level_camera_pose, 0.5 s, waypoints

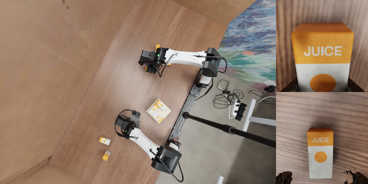R 97 879 240, -10 99 3, 24 0 97, 61. L -41 944 -170, 0 100 -1, 93 -1 -37, 36. Camera 964, 0 100 7, 100 0 0
R524720310490599503524500597061 L490736207500600499593499463036

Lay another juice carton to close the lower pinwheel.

R524720310490599503524500597062 L487728209492600505592510463026
